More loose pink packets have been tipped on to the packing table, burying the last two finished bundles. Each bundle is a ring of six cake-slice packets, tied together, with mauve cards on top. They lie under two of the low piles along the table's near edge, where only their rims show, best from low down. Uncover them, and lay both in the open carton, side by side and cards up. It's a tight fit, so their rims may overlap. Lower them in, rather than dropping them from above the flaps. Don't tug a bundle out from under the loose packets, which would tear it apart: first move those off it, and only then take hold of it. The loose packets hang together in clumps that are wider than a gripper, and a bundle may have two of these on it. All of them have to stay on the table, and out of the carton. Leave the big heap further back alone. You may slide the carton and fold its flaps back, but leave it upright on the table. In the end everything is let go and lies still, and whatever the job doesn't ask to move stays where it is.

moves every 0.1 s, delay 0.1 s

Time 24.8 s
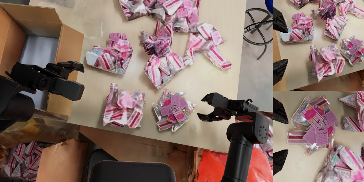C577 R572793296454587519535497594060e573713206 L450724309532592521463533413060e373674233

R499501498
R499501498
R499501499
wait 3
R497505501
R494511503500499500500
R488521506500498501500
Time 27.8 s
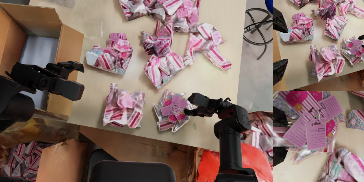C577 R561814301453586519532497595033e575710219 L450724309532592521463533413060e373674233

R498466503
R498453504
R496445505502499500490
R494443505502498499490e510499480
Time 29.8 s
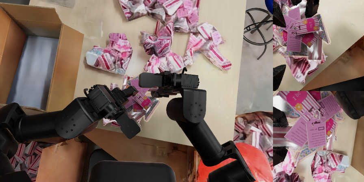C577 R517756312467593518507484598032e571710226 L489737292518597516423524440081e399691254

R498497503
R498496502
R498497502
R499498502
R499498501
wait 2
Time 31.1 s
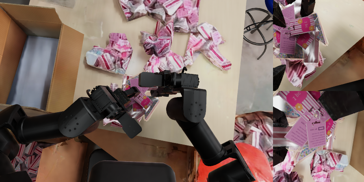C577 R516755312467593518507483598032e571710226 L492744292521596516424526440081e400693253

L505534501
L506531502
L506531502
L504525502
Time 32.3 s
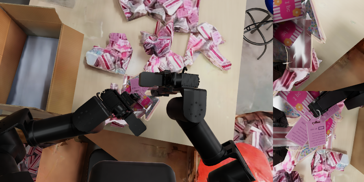C577 R517755312467593519507483598032e571710226 L496763293522597514425526439048e404697251

L500500500500500500460
R499501499500500500524 L500500500
R499501499500500500524 L500500501
R500500500500500500521e510495506 L500500501
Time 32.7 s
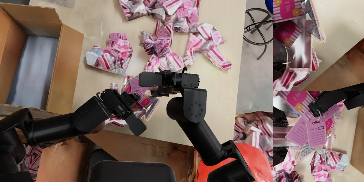C577 R516755312467592519507483598039e571709226 L496763293522597514425526439048e404697251

R502501501500500499509e513493507 L500499500
R507493500
R507486498
R514473495
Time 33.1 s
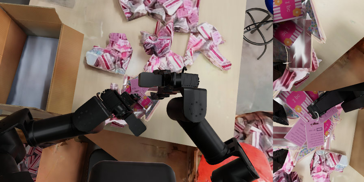C577 R516754312467593518506483598053e573708228 L496763293522597513425525439048e404697251

R522464494e531484508
R540469492501501502500e547481493 L494496504500499501490
R556479487502501504500 L488492507499498501490
R569488483501502505500 L473481515498496503490
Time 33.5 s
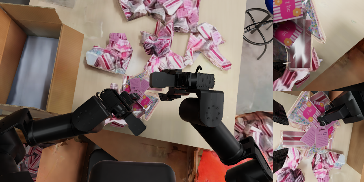C577 R526741308464591518506483598054e585703226 L495763293521597513425525438048e403696251

R572493478500502505500 L461473521497494504490
R570494480499502504500e545473456 L454466528498493504490
R564495481499502504500e539471461 L451463530498493505490
R547497487 L450462530497493505490
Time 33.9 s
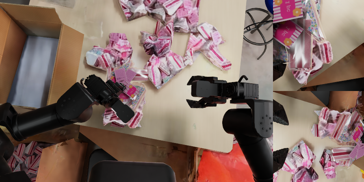C577 R551736300456588520507482598054e601697209 L479752301515598509429517431048e396689253

R531501491498503501500 L450462531497492505490
R511501495 L447466530498492506490
R505501499 L445469528497492506490
Re509490500 L442476525498494504490
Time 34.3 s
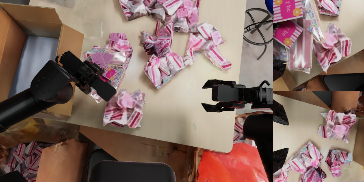C577 R562735297455587520509482598054e606692202 L459739311506600505436508424048e388679255

Re510489501 L441481524499496502490
L438489519499497502490e476471487
R499501499 L438493516500497502490e478473486
L435496514499497502490
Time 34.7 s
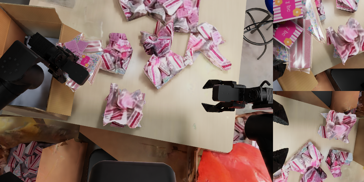C577 R562735297455587520509483598054e608690202 L436733320503600503439504421048e380669252

L437498513499497502490
L436497514499497502490
L437497513499497501490
L440497513499497501490
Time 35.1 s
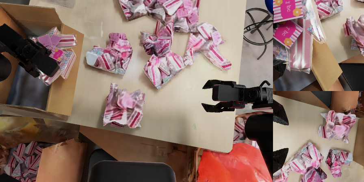C577 R562735297455587519510483598054e609690202 L412732325501600501441502420048e375663247

L443497512499497501490
Re504495500 L459498509
Re505495500 L472498507
L488499503
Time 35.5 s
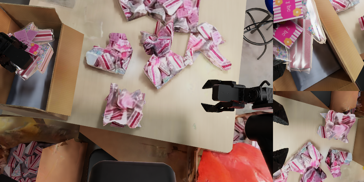C577 R562735297455587520510483598054e609689202 L392732329500600500443500418047e374660247

L497499502
hold
hold
hold
hold
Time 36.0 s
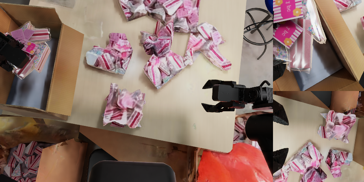C577 R562735297455587519510483598054e610688202 L390731330500600500443500418047e374660248

hold
L498504505
L496509511
L496521515502499500490
L498531516503499500490
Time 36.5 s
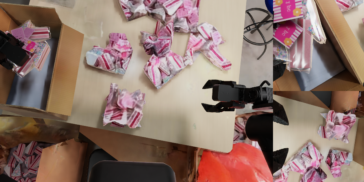C577 R562735297455587519510483598054e610688202 L389734333500600501443501418047e376662250

L500538512502500500490
L502541510502500499490
L501541509503500499490
L500541508503500500490
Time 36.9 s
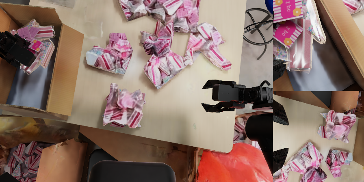C577 R562735297455587519510483598054e610688202 L390748340501600507443506418047e381667254

L501538505502500500490
L501535502
L500531499
L500529499
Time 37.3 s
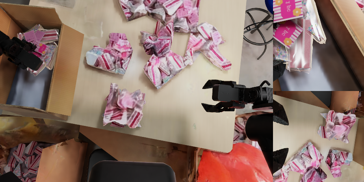C577 R562735297455587519510483598054e610688202 L390762342501599510443509418047e386672257

L500528499
L500527498e512512505
L499522499e511510504
L501520499
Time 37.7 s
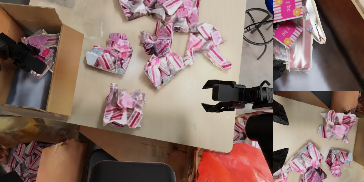C577 R562735297455587519510483598054e610688202 L390773342501600510443508418047e391675260

L500511499
L500503499
hold
hold
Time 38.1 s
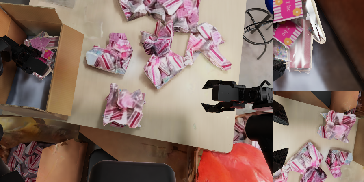C577 R562735297455587519510483598054e610688202 L390777342501600510443509418047e393677262

hold
hold
L499501500501499500524
L499501500501499500524
L499501499500500500521
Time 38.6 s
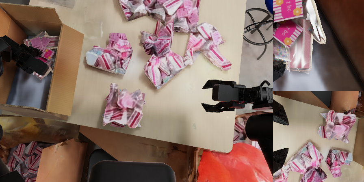C577 R562735297455587519510483598054e610688202 L390777342501599510443509418055e393677261

L500500500500500500509
L501492500
L501485498
L498470496
